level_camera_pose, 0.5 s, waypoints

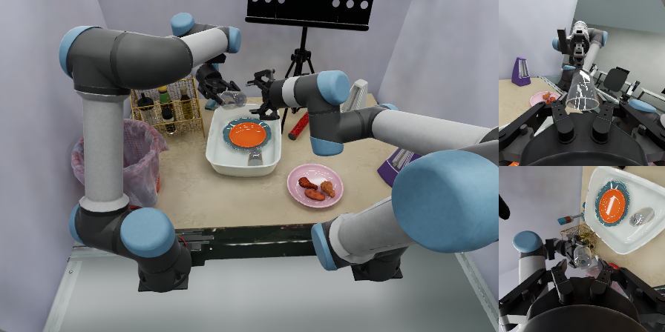R 4 533 747, -65 50 57, 12 81 -57, 66. L -67 580 797, 56 13 -82, -75 -32 -57, 57. Camera 867, -1 75 67, 100 1 0
R501633437435550557512581443066 L483645449556513418425468443057

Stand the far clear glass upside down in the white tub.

L484645451559510420425470440017
